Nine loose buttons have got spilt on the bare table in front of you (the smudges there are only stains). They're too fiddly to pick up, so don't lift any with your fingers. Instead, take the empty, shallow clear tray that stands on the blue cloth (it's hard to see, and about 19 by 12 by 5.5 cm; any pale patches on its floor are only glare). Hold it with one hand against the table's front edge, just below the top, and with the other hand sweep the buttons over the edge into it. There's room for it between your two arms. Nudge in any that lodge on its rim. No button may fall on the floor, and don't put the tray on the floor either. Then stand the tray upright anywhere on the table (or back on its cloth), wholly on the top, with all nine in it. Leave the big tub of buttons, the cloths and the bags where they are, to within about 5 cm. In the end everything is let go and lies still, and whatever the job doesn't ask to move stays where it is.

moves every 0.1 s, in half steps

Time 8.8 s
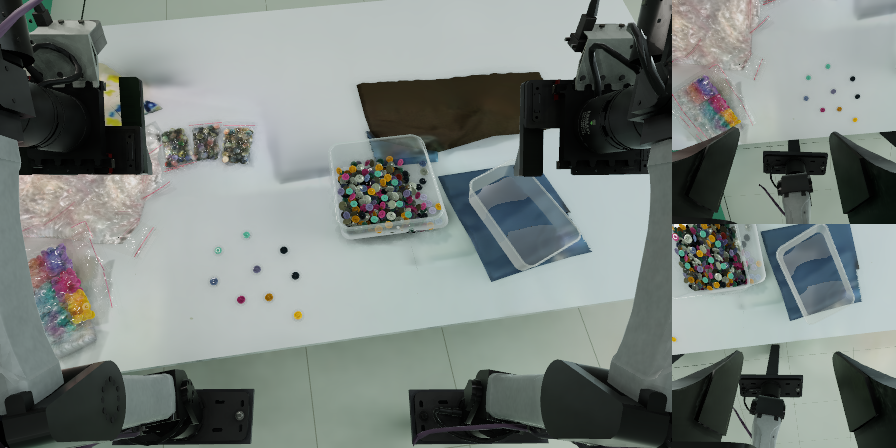C566 R569624325500587549600499501087 L434625324502588548600498500087

R506530496501492496460 L506518496498494499460
R510558489500486494460 L512536489496488499460
R513560488503484492469 L513540488496486499460
R517552493510480489492 L518542485498480499462
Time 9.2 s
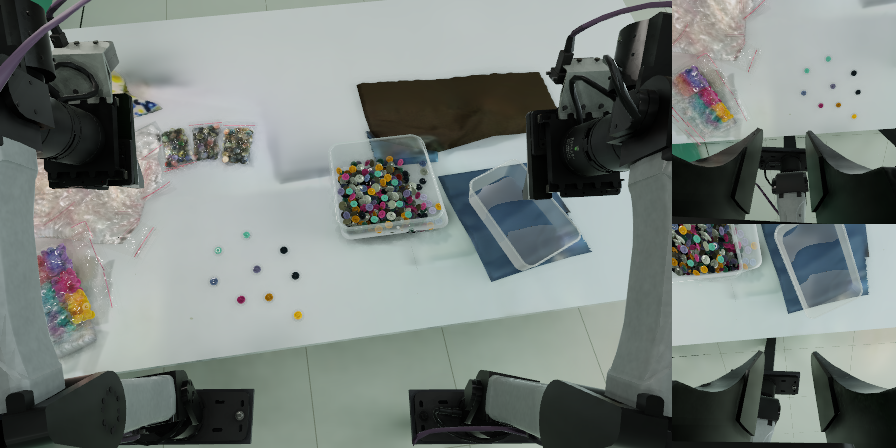C566 R570635322500590543600497506043 L436632323502590543600497503032

R517550500517476489495 L520548486502476501468
R516556497515474488500 L521558482499472502487
R516560501515472488500 L521562482499468502500
R518562504515470488500 L521564488501466503500
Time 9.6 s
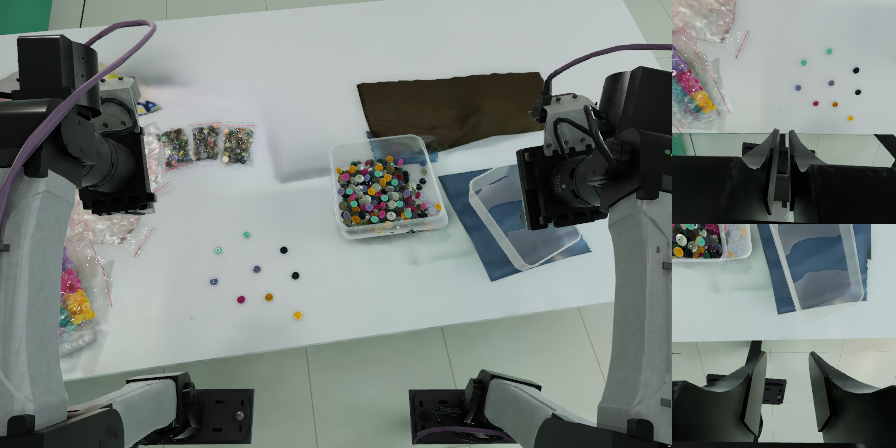C566 R572648319500590544598492516041 L440644318498593538599497513009

R517560506515470488500 L519562488501466503500
R516558508515470488500 L519562488502464501500
R513558511517466487500 L519564488502464501500
R512554513515468486500 L519562488500466500500
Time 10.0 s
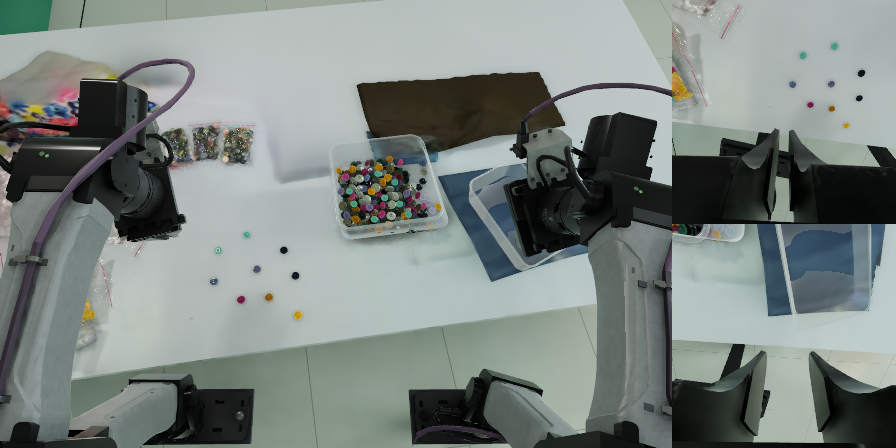C566 R575661317499590544595487528041 L444656315493594532596498527009

R510556520515472488500 L519564488499466502500
R508552530516476491500 L518560489501466503500
R508550532515480495500 L517556489501468503500
R506536532514486496500 L511538493504472501500
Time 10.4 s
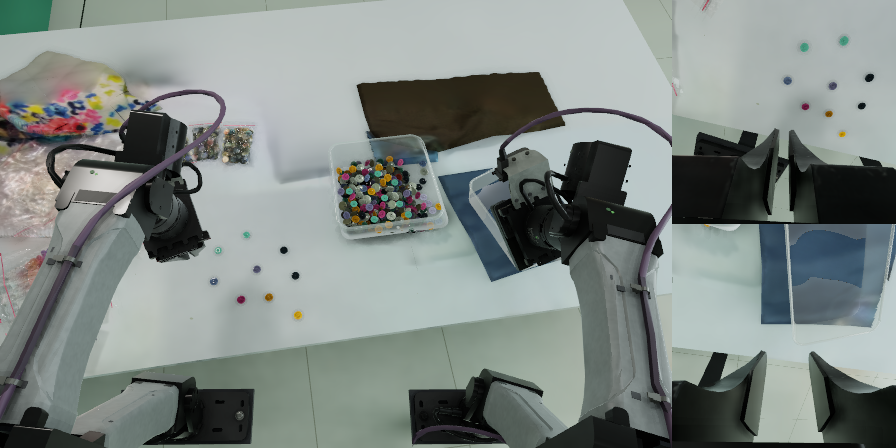C566 R576671318499589545591482538041 L448668312490596527592499539009

R505528534511488498500 L506526496506476502500
R501526532509490499500 L503518497506482502500
R498528529506490500500 L504516495503486503500
R496524524506492500500 L502514494501488503500
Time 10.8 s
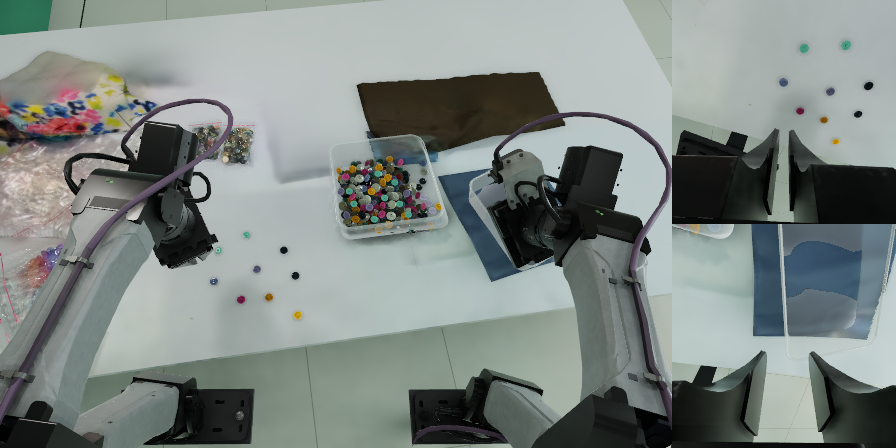C566 R577676321499588548590480539041 L450671312488596527589498545009

R495520521506492500500 L500512494501490503500
R495518520504492501500 L499512491501490504500
R494518517504492501500 L499512491501492504500
R492520516502492501500 L501512490501492504500
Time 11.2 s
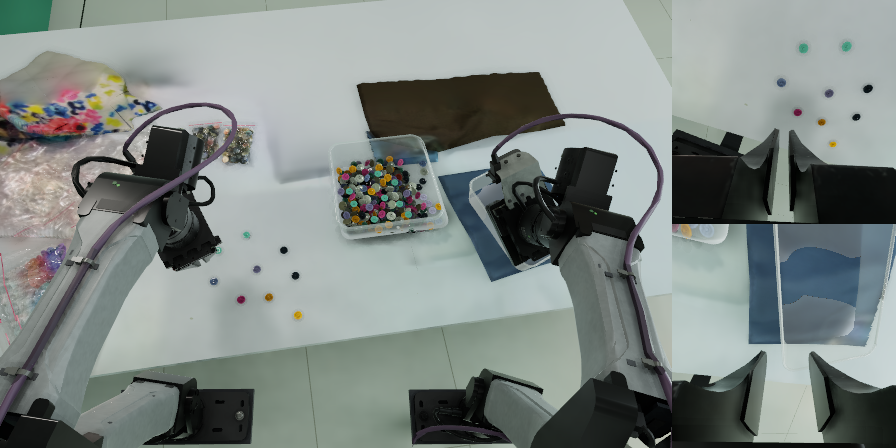C566 R577678323499587549589478540041 L450673312488596526588498548009

R491518514502492501500 L499510491499492504500
R492512512502492501500 L496506492499494504500
R493508508502494501500 L496504494501496504500
R494506506502494501500 L494504492501496504500
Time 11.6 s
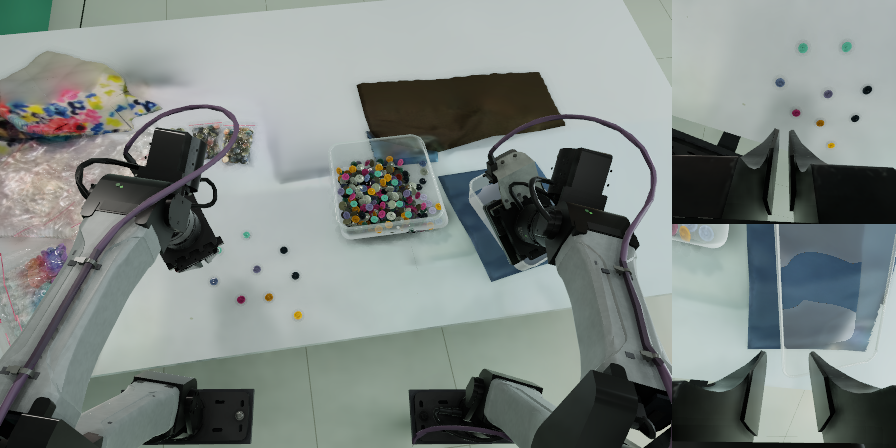C566 R577679324499587549589478541041 L451674312488596526587498549009

R494506504 L494504492498496506500
R493506502 L494502492498496506500
R493506502 L496500492
R493504502 L496500492
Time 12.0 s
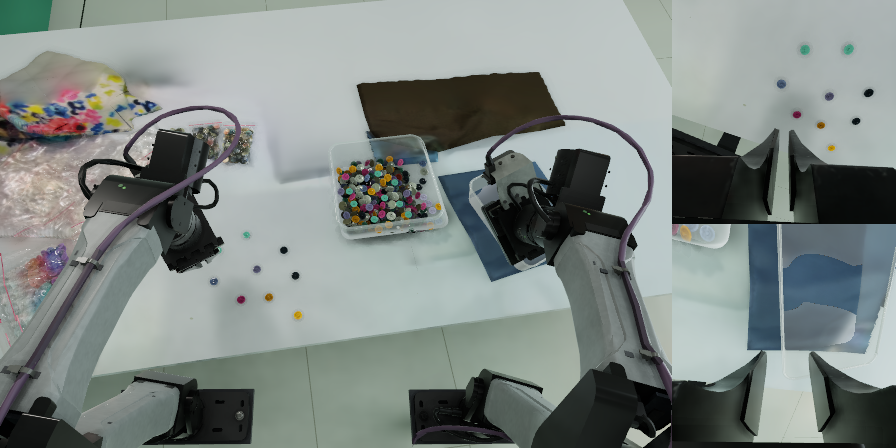C566 R577680324499587549588477542041 L450674312486595526586499550009

R495502502 L496500492
L496500492
L498500493
L500500494
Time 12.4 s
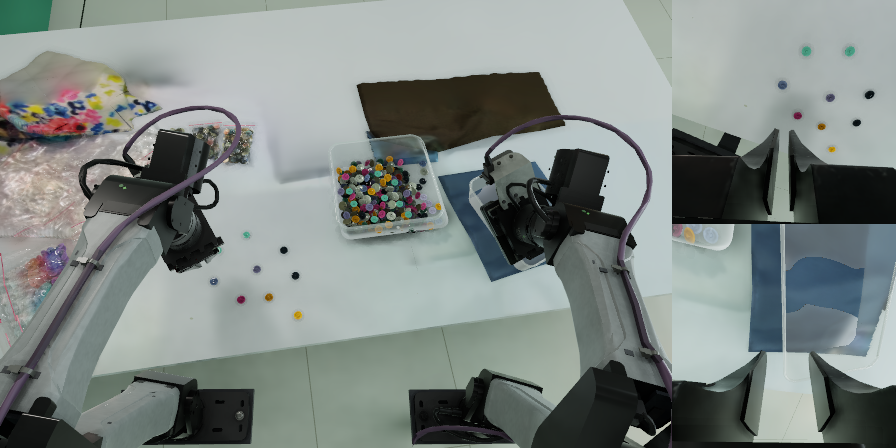C566 R576680324498587549588478543041 L450674312485595526586499551009

L499500496
L499500496
L499500496
hold
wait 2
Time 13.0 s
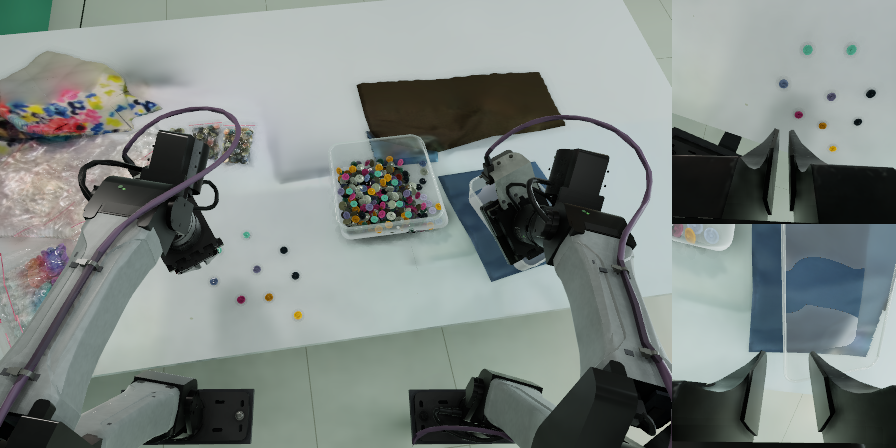C566 R576680324497587549588478543041 L450674311485595526586500551009

hold
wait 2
R499518508
R499536516
R498554525
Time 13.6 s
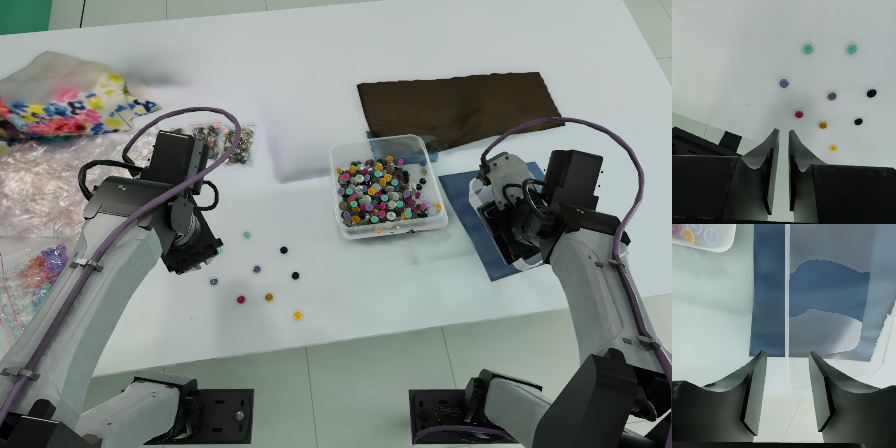C566 R576684325496588548587479544041 L450674311485595526586500551009

R500558532
R502550537506502500500
R505542540507504498500
R506522532509504499460
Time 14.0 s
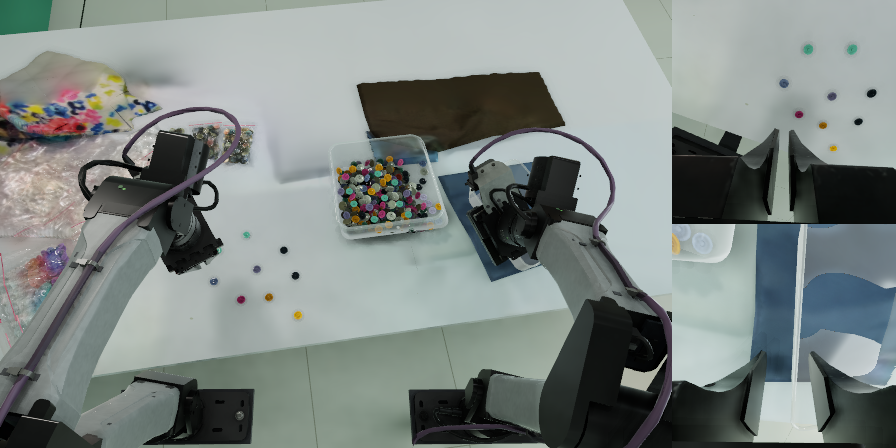C566 R575693328495589546587481546041 L450674311485595526586500551009

R505506523507506498460
R506496513507506498480
R504498506503506499500
R505498504
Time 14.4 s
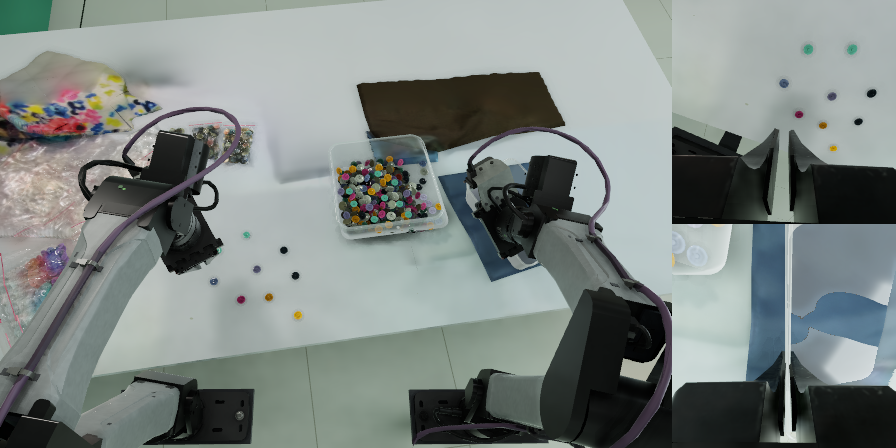C566 R575694330495587548587479546002 L450674311485595526586500551009

R505498504
R505480504
R506462502
R505432498
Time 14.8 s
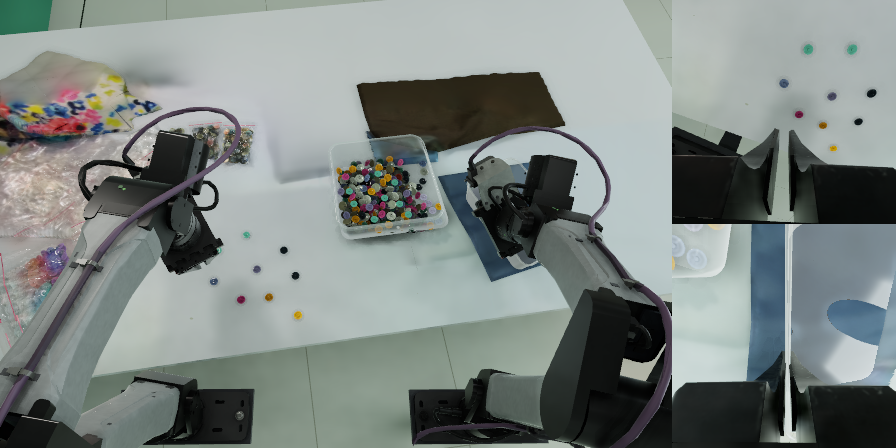C566 R575694331495587549587480545002 L450674311485595526586500551009

R503402492
R501380484
R497376467
R494388449
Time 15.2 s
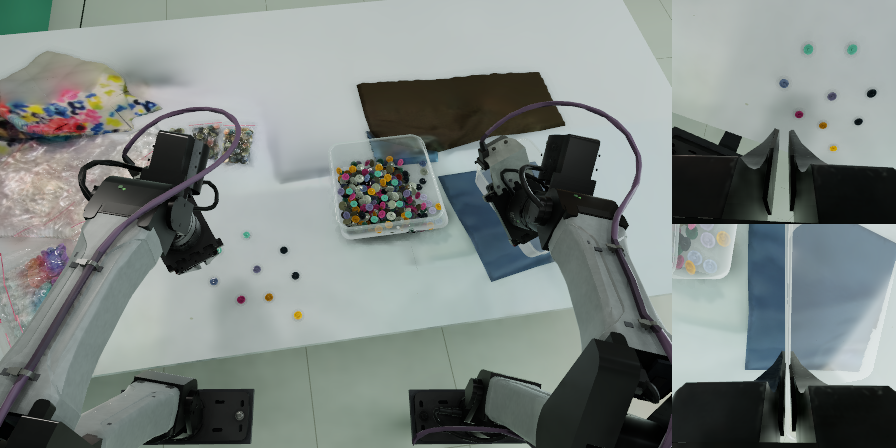C566 R575678331496585552587477543002 L450674311485595526586500551009

R491398440494500500499
R494430449492500499499
R497456461492500499499
R499478472492500499499
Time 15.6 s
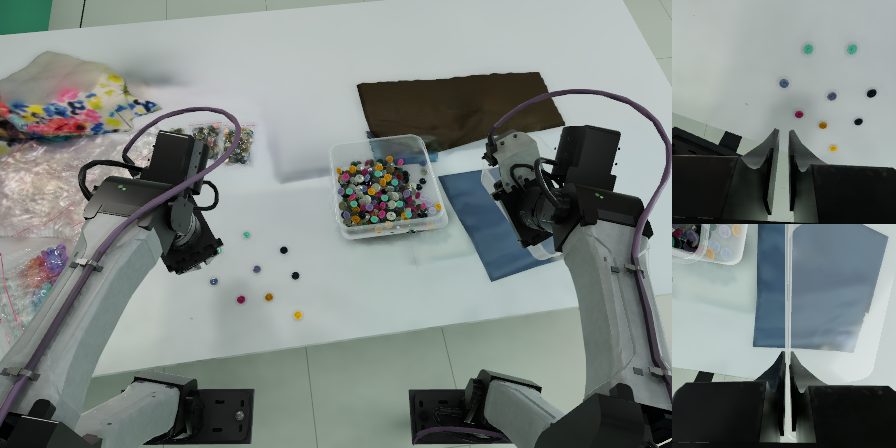C566 R574670326496586550587479544002 L450674311485595526586500551009

R502480482
R504476489
R505476493
R504478495
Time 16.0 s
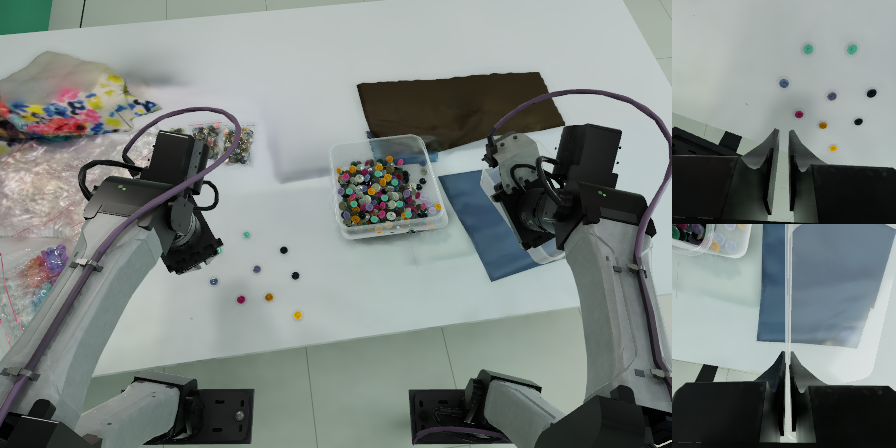C566 R573669324495587548588480544002 L450674311485595526586500551009

R503484497
R503490497
R503494499
hold
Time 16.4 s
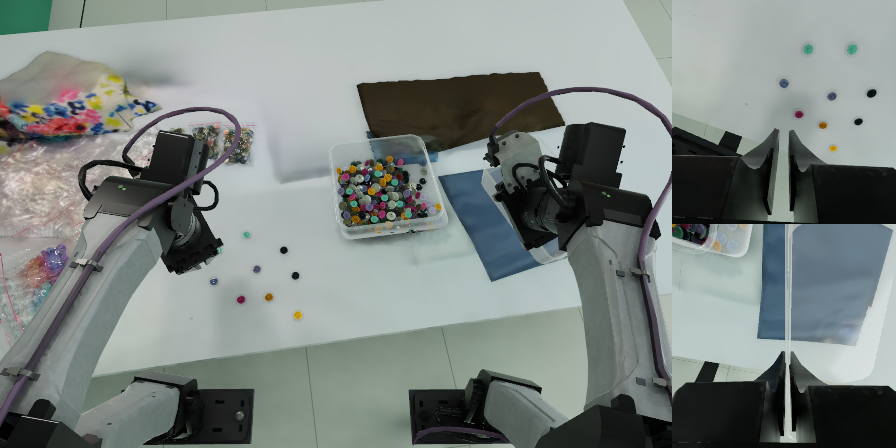C566 R573667324495587549587480544002 L450674311485595526586500551009

hold
hold
hold
R474496491503494499499
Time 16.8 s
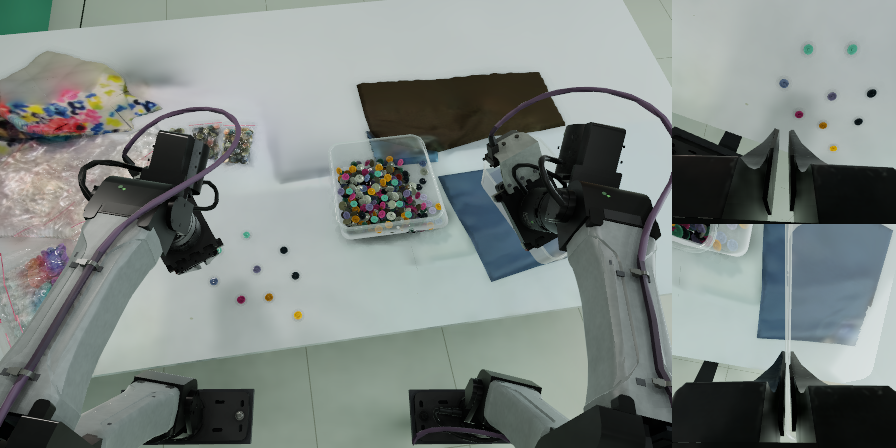C566 R573667324496587549587479545002 L450674311485595526586500551009

R445494481503488499499
R444496478500488500499
R435508467495488502499
R434522458488490504499
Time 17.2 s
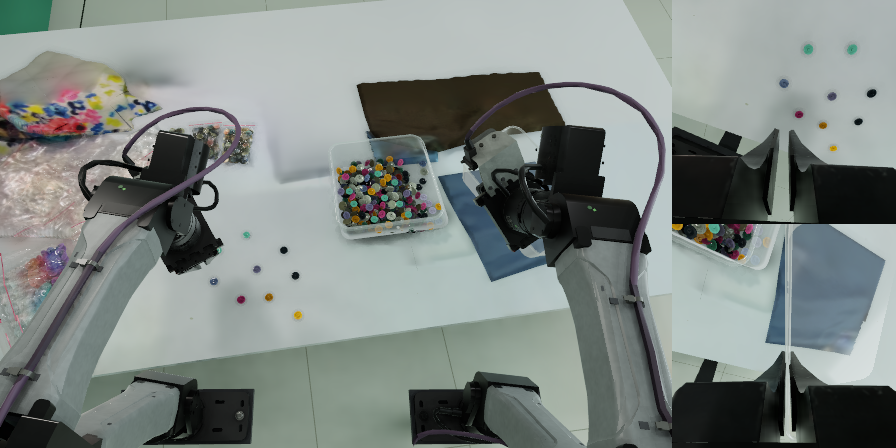C566 R564662323492584553581475552002 L450674311485595526586500551009

R422524452489488502499
R442524459489494502499
R447524456489496502499
R446526456489496502499
